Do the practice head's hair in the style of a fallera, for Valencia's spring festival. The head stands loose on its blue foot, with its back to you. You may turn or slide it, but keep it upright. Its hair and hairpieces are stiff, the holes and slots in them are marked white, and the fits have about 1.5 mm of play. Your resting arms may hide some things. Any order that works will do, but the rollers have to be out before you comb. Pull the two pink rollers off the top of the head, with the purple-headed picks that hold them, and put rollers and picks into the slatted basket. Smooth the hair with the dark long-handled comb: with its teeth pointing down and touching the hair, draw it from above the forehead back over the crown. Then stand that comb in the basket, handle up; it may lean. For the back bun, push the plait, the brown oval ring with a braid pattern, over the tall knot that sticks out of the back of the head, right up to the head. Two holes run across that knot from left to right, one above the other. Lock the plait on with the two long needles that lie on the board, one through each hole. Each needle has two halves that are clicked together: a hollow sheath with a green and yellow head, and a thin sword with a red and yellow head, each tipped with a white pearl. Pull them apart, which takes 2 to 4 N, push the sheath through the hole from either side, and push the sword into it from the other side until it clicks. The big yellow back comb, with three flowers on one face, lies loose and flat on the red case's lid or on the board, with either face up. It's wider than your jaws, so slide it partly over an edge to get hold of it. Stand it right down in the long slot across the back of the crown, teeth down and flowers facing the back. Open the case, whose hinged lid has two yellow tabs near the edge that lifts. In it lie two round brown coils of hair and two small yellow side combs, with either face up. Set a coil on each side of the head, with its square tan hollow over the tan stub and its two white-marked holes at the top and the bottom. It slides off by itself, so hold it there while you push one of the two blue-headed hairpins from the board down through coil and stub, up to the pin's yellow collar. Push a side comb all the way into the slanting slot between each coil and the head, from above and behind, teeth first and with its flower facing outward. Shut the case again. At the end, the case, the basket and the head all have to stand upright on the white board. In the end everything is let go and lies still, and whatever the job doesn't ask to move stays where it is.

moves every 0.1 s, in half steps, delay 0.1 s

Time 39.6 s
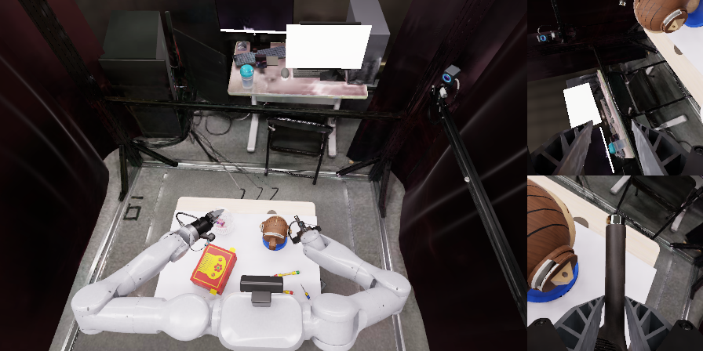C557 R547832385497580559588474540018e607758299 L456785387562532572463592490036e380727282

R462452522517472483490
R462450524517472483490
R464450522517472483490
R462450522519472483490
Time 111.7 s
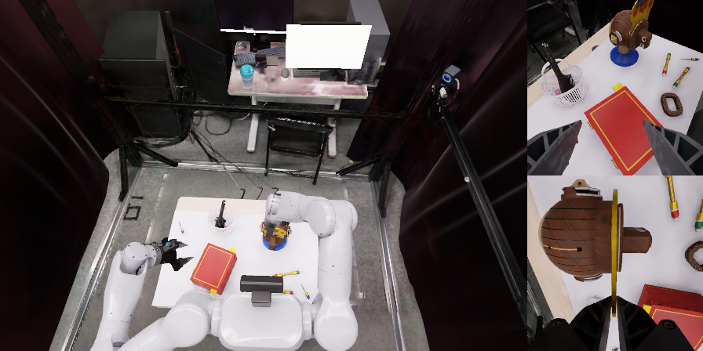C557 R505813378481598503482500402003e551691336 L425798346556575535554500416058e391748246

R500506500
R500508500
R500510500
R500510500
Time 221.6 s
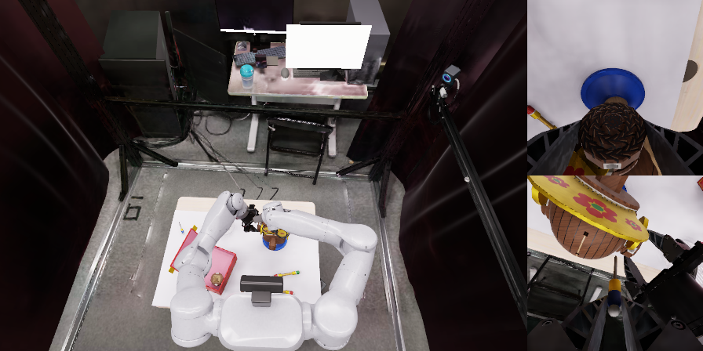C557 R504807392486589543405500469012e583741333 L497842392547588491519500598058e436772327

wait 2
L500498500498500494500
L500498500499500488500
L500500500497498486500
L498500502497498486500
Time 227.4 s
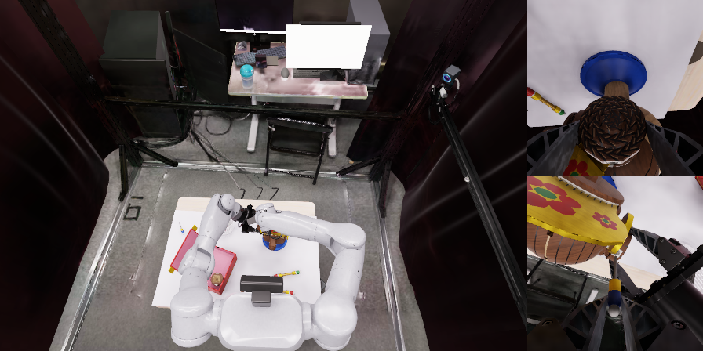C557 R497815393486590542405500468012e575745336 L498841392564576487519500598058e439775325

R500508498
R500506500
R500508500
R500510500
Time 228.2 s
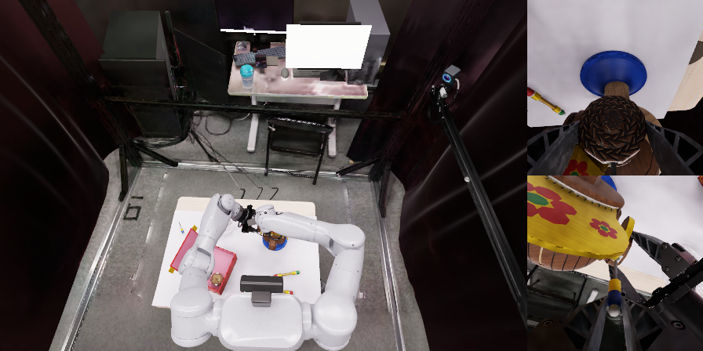C557 R497818393486590542405500468012e575746336 L498841392564576487519500598058e439775325

R500510500
R500510500
R500510500
R500508500
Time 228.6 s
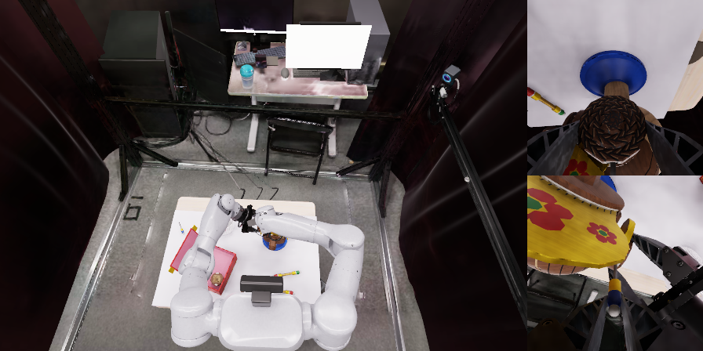C557 R496820393486590542405500468012e575747335 L498841392564576487519500598058e439775325

R500510500
R500510500
R500510500
R500510500
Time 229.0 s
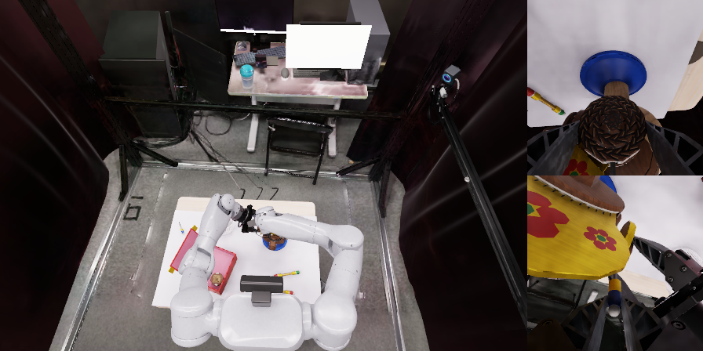C557 R496821393486590542405500468012e574747335 L498841392564576487519500598058e439775325

R500510500
R500510500
R500508500
R500510500
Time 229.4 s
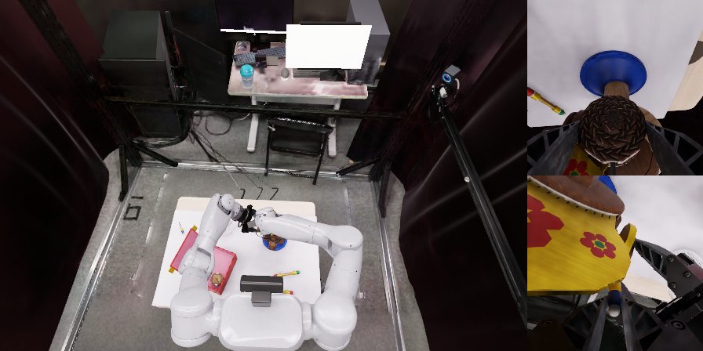C557 R496823393486590542405500468012e574748335 L498841392564576487519500598058e439775325

R500510500
R500510500
R500508500
R500510500
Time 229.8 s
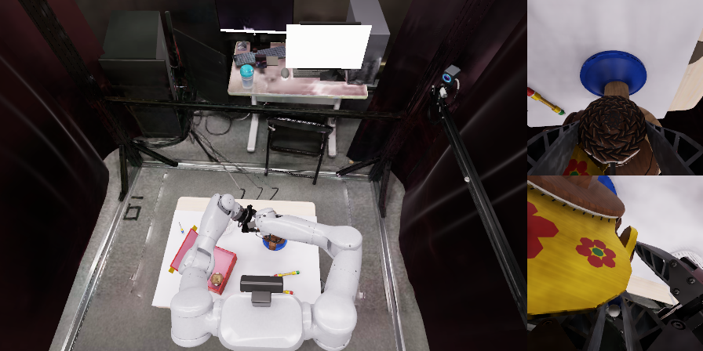C557 R496825393486590542405500468012e574749335 L498841392564576487519500598058e439775325

R500510500
R500506500
R500504500
R500506500
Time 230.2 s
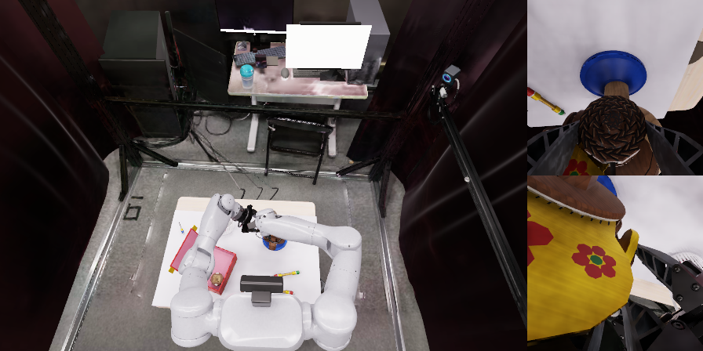C557 R496826393486590542405500468012e574749335 L498841392564576487519500598058e439775325

R500504500
hold
hold
hold
R500504500 L500500500500500500514
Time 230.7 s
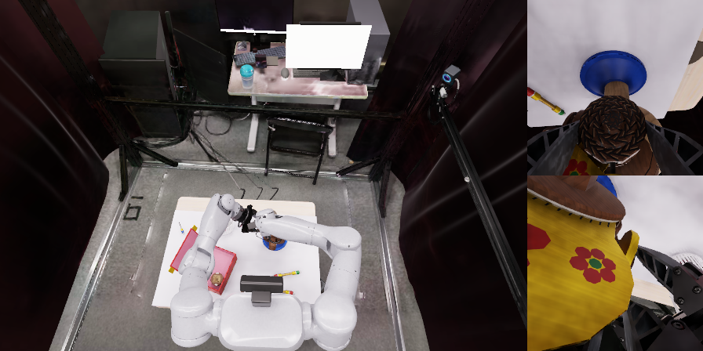C557 R496827393486590542405500468012e573750335 L498841392564576487519500598058e439775325

R500508500 L500500500500500500510
R500508500 L500500500500500500505
R500508500
R500508500
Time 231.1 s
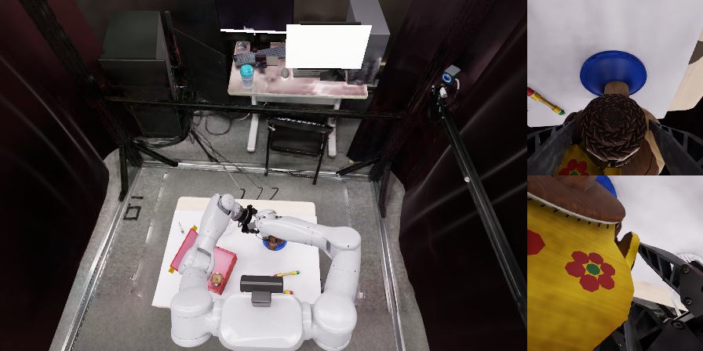C557 R496828393486590542405500468012e573750335 L498841392564576487519500598068e439775325

R500508500
R500508500
R500500500
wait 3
R500500500500500500508
hold
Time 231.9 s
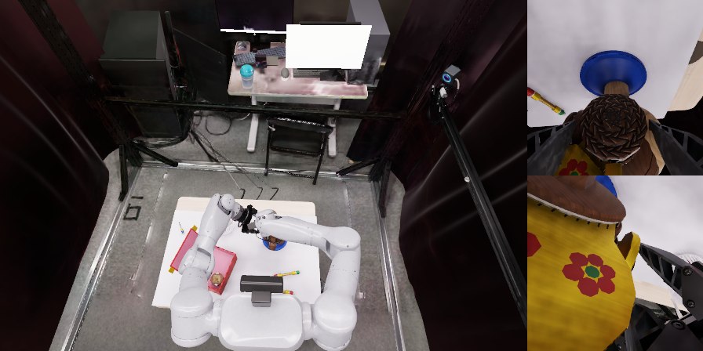C557 R496828393486590542405500468012e573750335 L498841392564576487519500598068e439775325

hold
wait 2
R500502500496500498500
R500502498490500497500
R500500500488500497500
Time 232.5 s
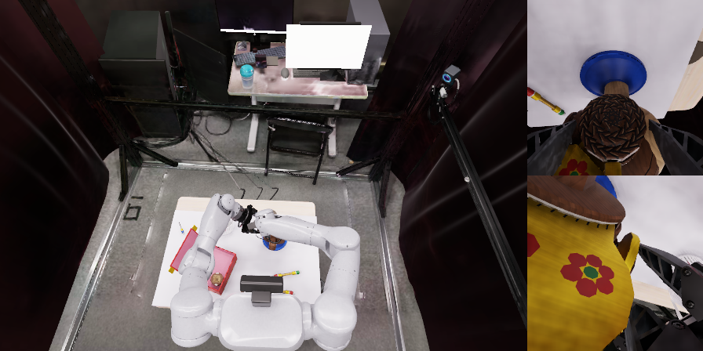C557 R496829393486591540405500468012e572750335 L498841392564576487519500598068e439775325

R500498500490500495500
R500498500490500495500
R500498500490500495500
R500498500494500498500
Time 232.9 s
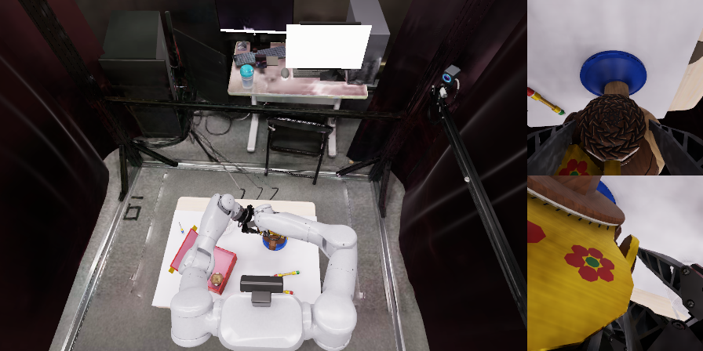C557 R496829393489594533405500468012e570749336 L498841392564576487519500598068e439775325

hold
hold
hold
R500500500500500500490
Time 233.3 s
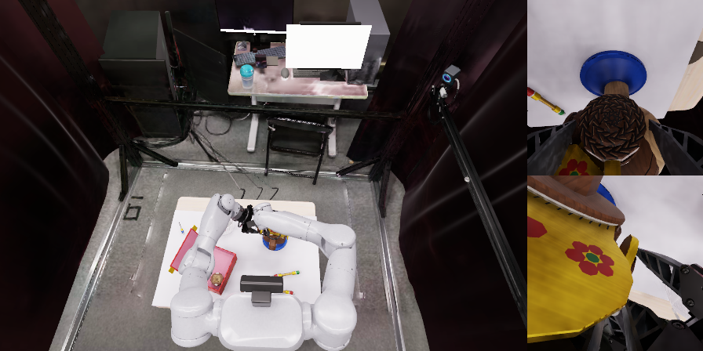C557 R496829393489594531405500468012e569749337 L498841392564576487519500598068e439775325

R500502500
R500504502
R500506502
R500506500
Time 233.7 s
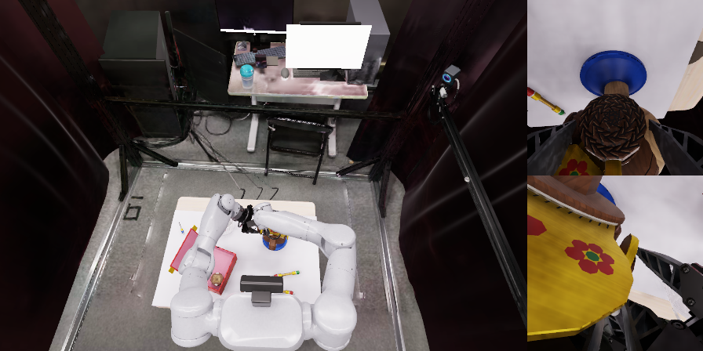C557 R496829393489594531405500468012e569749337 L498841392564576487519500598068e439775325

R500500500
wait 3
R500500500500500500514
R500500500500500500507
hold
hold
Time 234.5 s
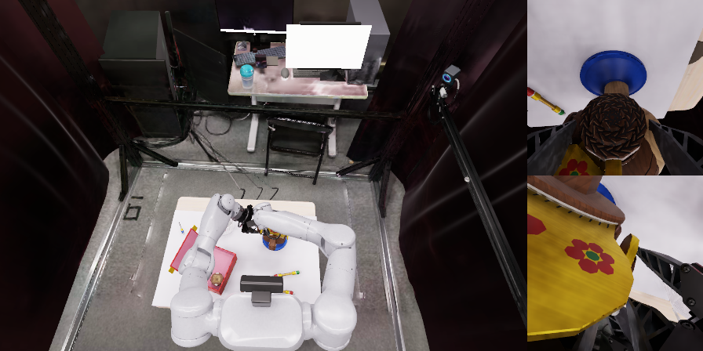C557 R496829393489594531405500468019e568749337 L498841392564576487519500598068e439775325

hold
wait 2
R500478502 L484482503
R502456504 L470464506
R502452504500500502540 L466472504504498502500
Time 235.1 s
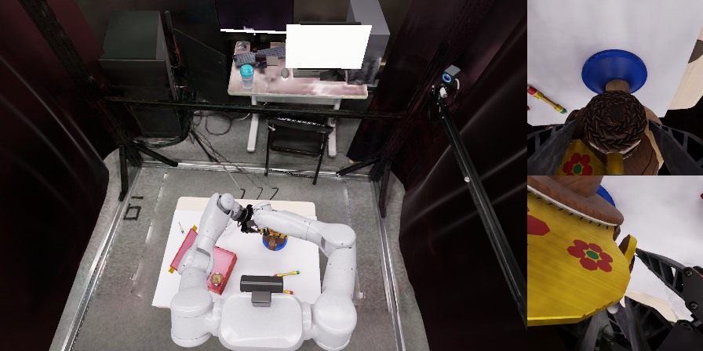C557 R496827393489595530405500468018e569748337 L497838392564576487519501598068e437775325

R502462502500502504540 L472486498508500507500
R502468500500502504540 L475498490509500509500
R502468500500502502521 L473498490509500509500
R502468498498502502508 L473498488507500509500
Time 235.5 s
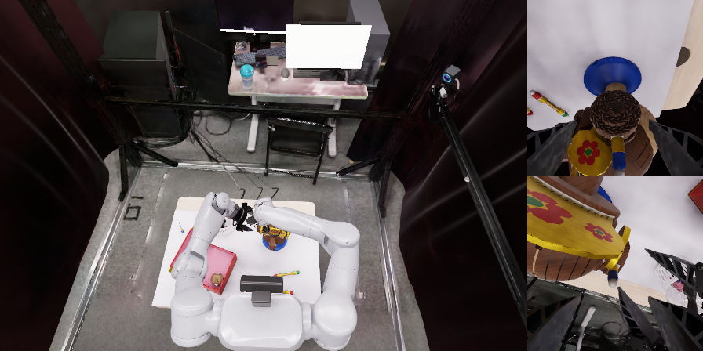C557 R496820392488595530405497468068e571745337 L491834392561579491519496598068e432776322

R500478500 L480500493506500504500
R500478498500502506500 L484504493506500504500
R499476490497504508500 L485508491508500507500
R501472490495506510500 L483508489509500509500
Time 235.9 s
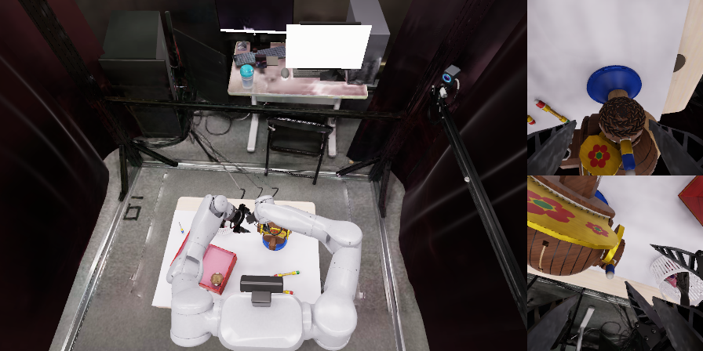C557 R496815391485595528405494470072e573743337 L488834390558581495520491598068e427777318

R499472490495506510500 L483508487509500509500e467496482
R501470490495506510500 L483508487509502509500e465494484
R501470488495504508500 L479510485507502511500
R502476494498504506500 L485508489505500508500
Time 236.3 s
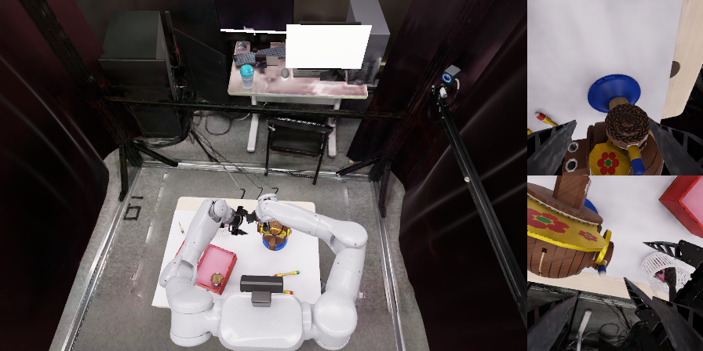C557 R495810388479595525405486474072e576742336 L485835389553585501521486597068e422777314

R499480490495506510500 L483508487509500509500
R497482482493508514500 L477510484513502511500
R499480480493508516500 L475512480513502513500
R497482478491506515500 L475510480513502513500
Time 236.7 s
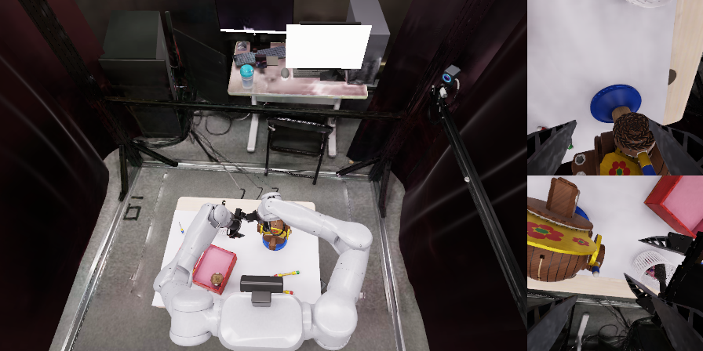C557 R494805385472593522405476479072e580742335 L480836386547588509523478595068e417777309

R501490488495504510500 L485508485507502509500e471488486
R499494486493506512500 L485508487509504509500e469486486
R495494478491508515500 L479506487517506513500
R496492474489510517500 L477508482519506515500
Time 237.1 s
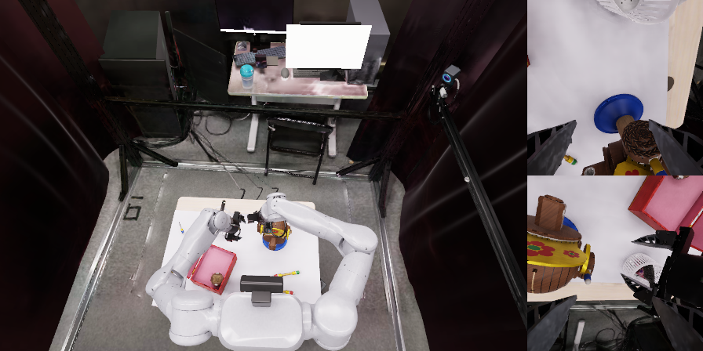C557 R493803382465592519407468484072e583742333 L477837384541590515526472592068e412776306

R499496480491506511500 L485510483511504511500
R499498482493506514500 L487508485511504511500
R494500474491510519500 L485506487515506513500
R496502470489510519500 L485508481517508515500
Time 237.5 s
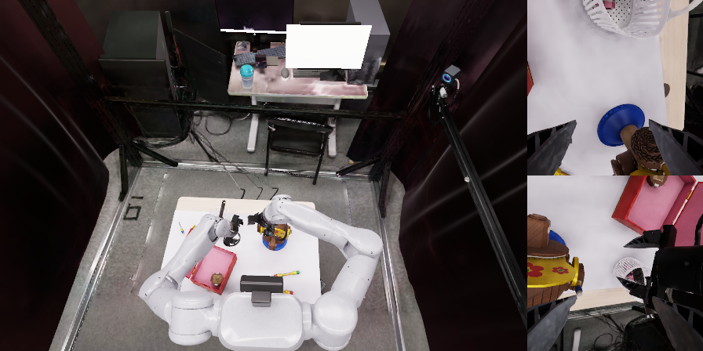C557 R492802377456589515410457491072e587744330 L474837382534591524532464588068e408775301

R501502480491506511500 L489508487511506509500
R501502482491506511500 L491508485509506509500
R496500476491508517500 L485506487515508513500
R496502472489510519500 L487506483517510515500
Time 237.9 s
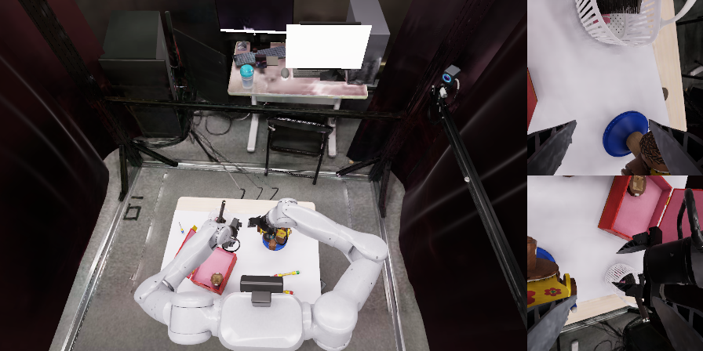C557 R491801372447584512415447498072e591746326 L472838381528590533540458582068e405774298

R499504482491508511500 L491508487509506511500
R499504482493508512500 L493506487509506509500
R496500474491508517500 L487506489515510511500
R498504468487510519500 L487508481517512513500
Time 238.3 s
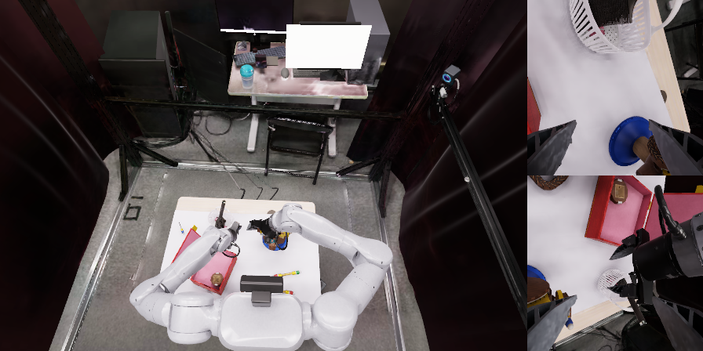C557 R490801368439578510422438507072e595749322 L469838379523588541548453575068e402772295

R501504482491506511500 L491508485509508509500
R499504482493506512500 L493506484507508509500
R496500476491508517500 L487504487513512513500
R498504468487510519500 L487508481515514513500
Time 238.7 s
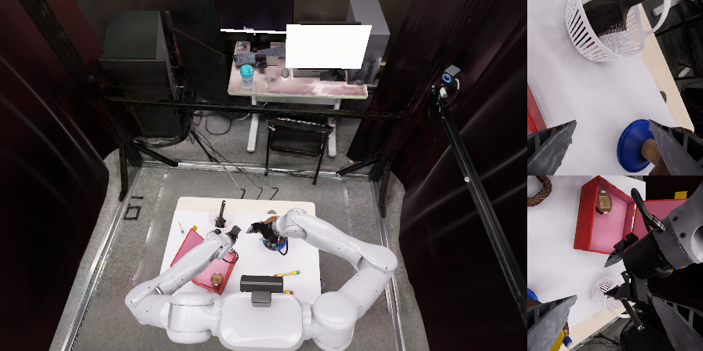C557 R488801363430571508431429516072e599751317 L467839377519585549558450565068e399770292

R501504482491508511500 L493508487509508509500
R499504482493506512500 L493508486507508509500
R494500476491508517500 L491504487513514511500
R496504470487510519500 L487508481513516513500
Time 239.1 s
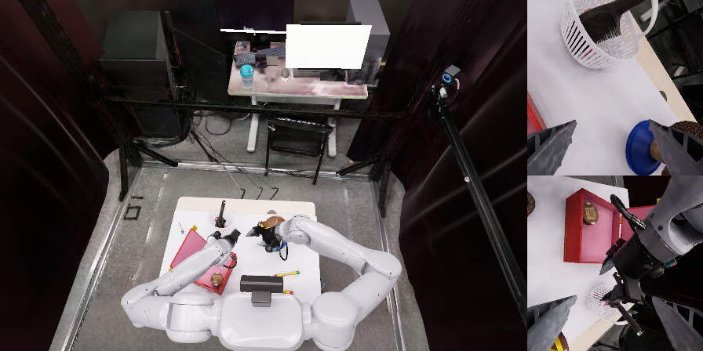C557 R488801359424564508439424523072e601752313 L466839376517582555565449557068e397768290

R501504480491506511500 L491508483507510509500
R501506480491506511500 L493506486507510509500
R496502476491510517500 L491504487511516511500
R496506470489510517500 L489506481511518513500
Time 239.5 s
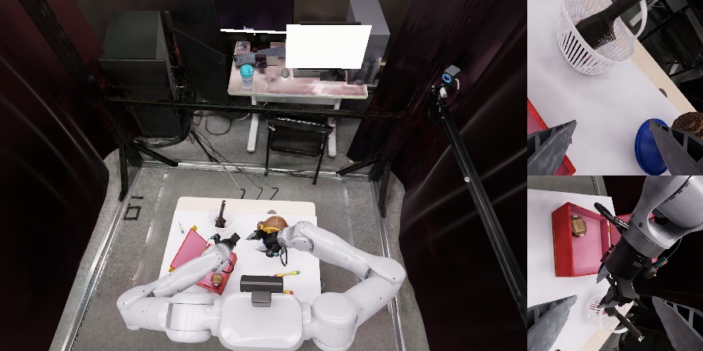C557 R487802355417556509449420531072e604754308 L464840374516578560573450546068e394766288

R499506478491506509500 L491506485505510508500
R499504480491506511500 L493506486505510508500
R496500476489508517500 L491504485511516511500
R498506468487510519500 L489508479511520513500
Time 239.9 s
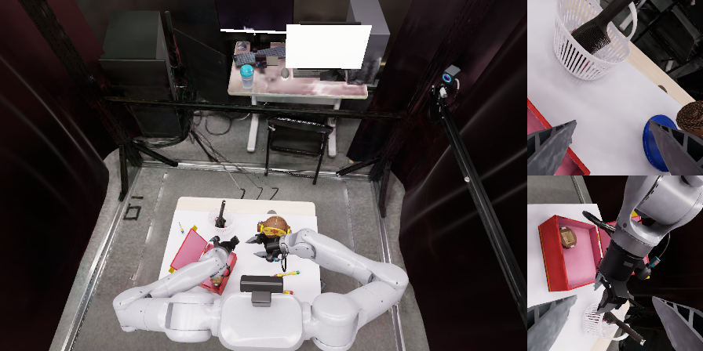C557 R486802350412547510460417538072e606755303 L462840372517575564581452535068e392763287

R499506478491506511500 L493508486505512508500
R499508478491506509500 L493508486503512508500
R496502476491508517500 L493504486507518511500
R496506468487510519500 L489506481509520513500
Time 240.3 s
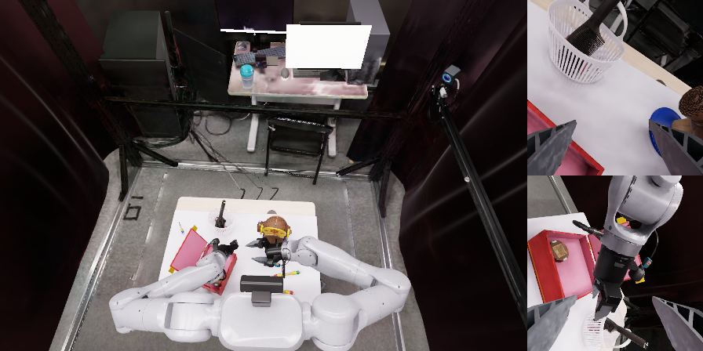C557 R485802346408538512471416546072e607757299 L461840370519572567587456522068e390760285

R500508476491506509500 L493506487503512508500
R499506478491506511500 L493508486502512506500
R496502476491508517500 L491504487505518510500
R496508466487508517500 L487506483507522513500
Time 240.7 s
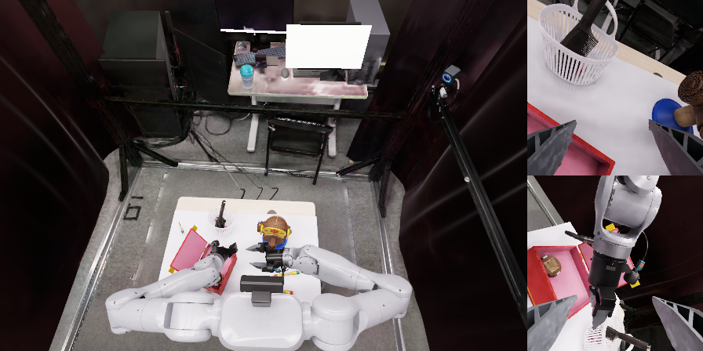C557 R484802342405528515484416552072e608758295 L460841368522570568592461510068e389757285

R499506478491504509500 L491506487503514508500
R501504490 L487508485503518510500
L487506483507528516500
L479510481505532518500
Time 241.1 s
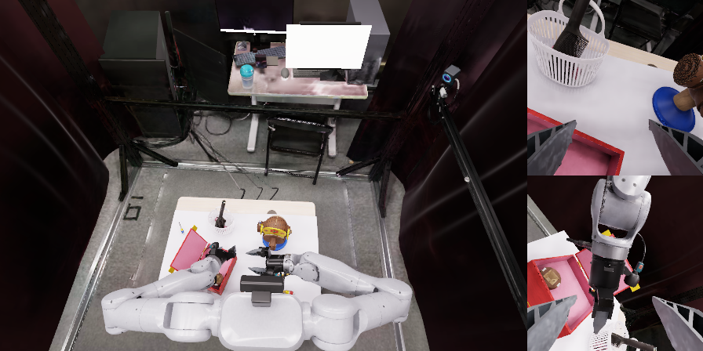C557 R483803338404523516490418556072e609759293 L459841365527569567595468494068e387753284

L481508481505534518500
L479506483505534518500
L483506481503534518500
L481506483501534520500
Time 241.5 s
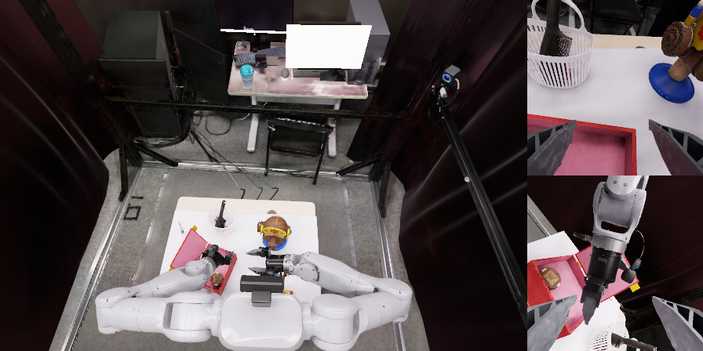C557 R483803338404523516490418556072e609759293 L456842361535570562593481469068e385748284

L481506483499534518500
L481504483499532518500
L481504481499532520500
L483504477497534518500
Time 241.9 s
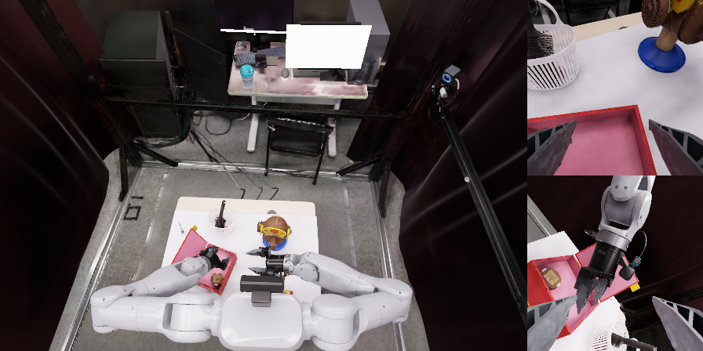C557 R483803338404523516490418556072e609759293 L454843357540576552584493446068e383743284

L485502477495534518500
L483504477493532520500
L485502477493532520500
L488502475493530518500
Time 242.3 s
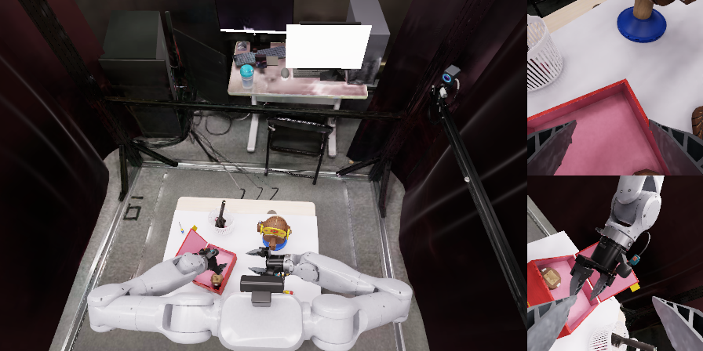C557 R483803338404523517490418556072e609759293 L451844352540583538568501427068e382740285

L488502475491528517500
L491500481493518512500
L495498484495516510500
L492502473493520512500
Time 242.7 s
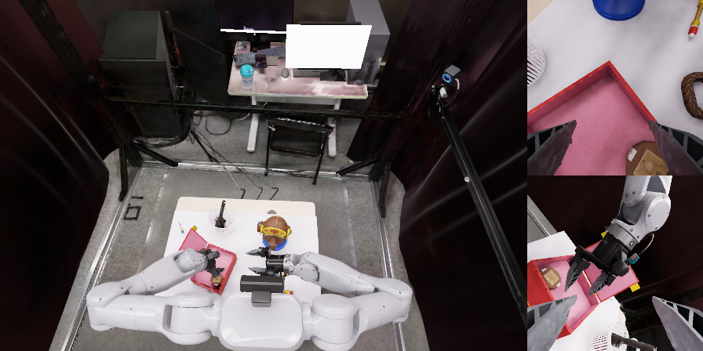C557 R483803338404523517490418556072e609759293 L449844347536589527554503416068e382739285

L492502475493520512500
L495502486495512508500
L497500488498508506500
L497502482496510506500
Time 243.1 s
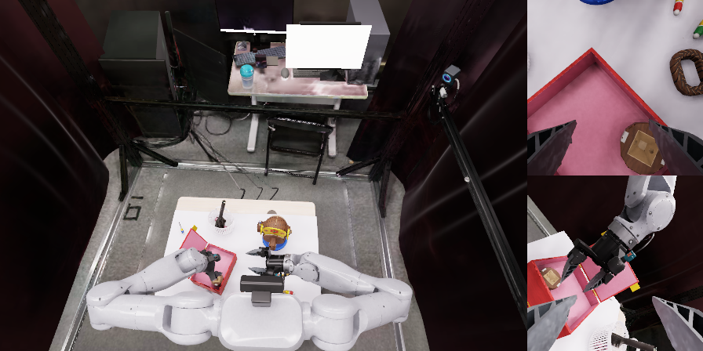C557 R483803338404523517490418556072e609759293 L447845343533593519544503410068e382739286

L495502478493510508500
L495500482495510508500
L499500484496510506500
L497502486496508506500
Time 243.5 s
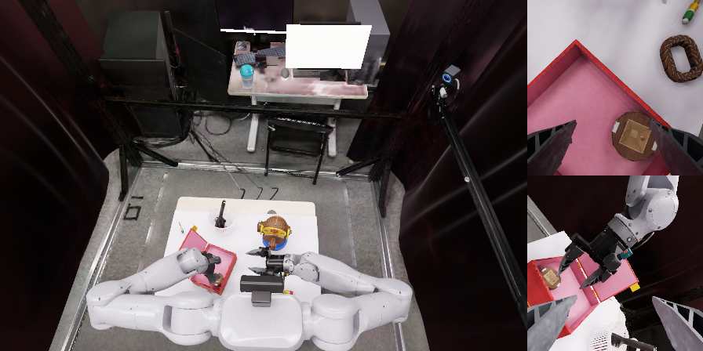C557 R483803338404523517490418556072e609759293 L446845339529595514537502407068e382739286

L499502490498506504500
L501500490498504502500
L499500488498506504500
L497500488498506504500
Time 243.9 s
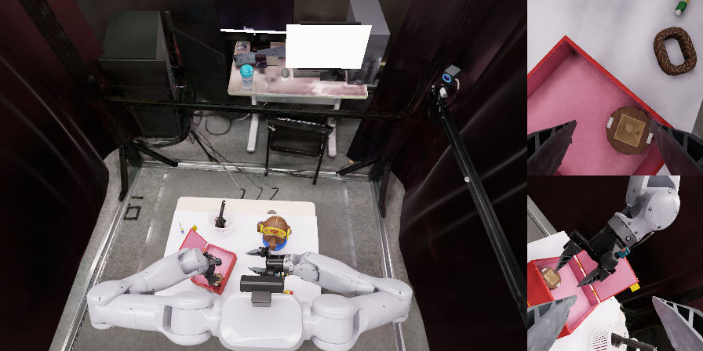C557 R483803338404523517490418556072e609759293 L446845337527596511533502406068e382739286

L499502488496504504500
L497502490496504504500
L499500490498506502500
L499500490498506504500
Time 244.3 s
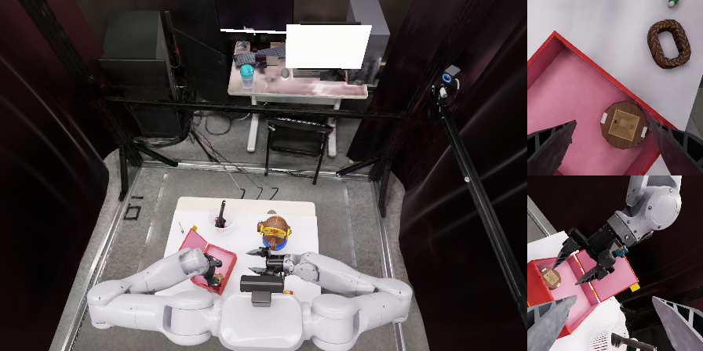C557 R483803338404523517490418556072e609759293 L446845335524597508530501405068e383739287

L499502488498506504500
L499502490498506502500
L499502488498504504500
L499500490498504504500
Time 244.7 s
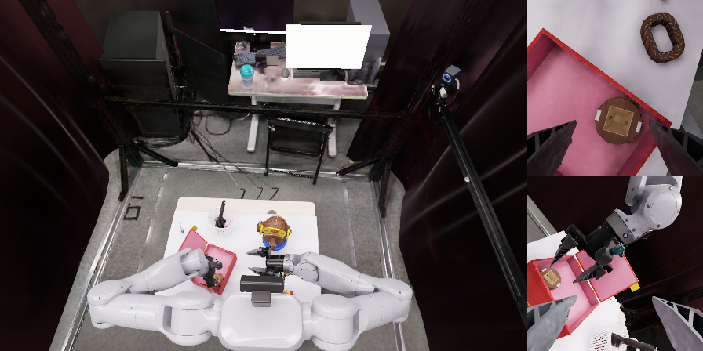C557 R483803338404523517490418556072e609759293 L445845334522597506526500403068e383739287

L501500490498506502500
L498500494
L500500496
hold
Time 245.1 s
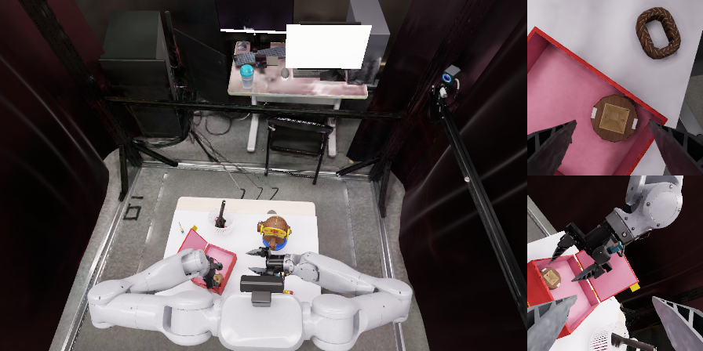C557 R483803338404523517490418556072e609759293 L445845332521598505524500403068e383740287

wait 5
L500518500
L502532500
L502532498
L502526498
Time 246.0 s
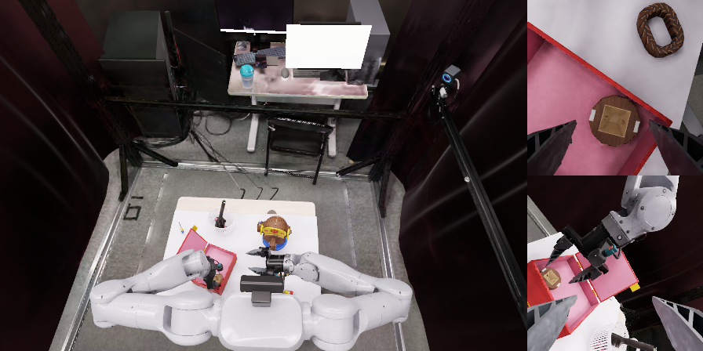C557 R483803338404523517490418556072e609759293 L445850332521598505523500403068e383742288

L500522500
L500520498
L500516498
L500514498
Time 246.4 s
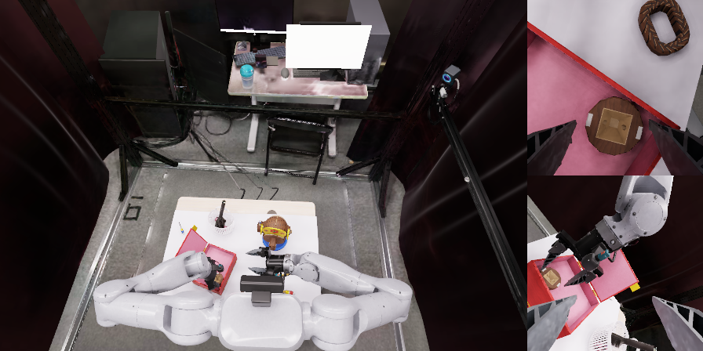C557 R483803338404523517490418556072e609759293 L445853332521598505523500403068e384744288

L500514500
L500514498
L500514498
L498512498
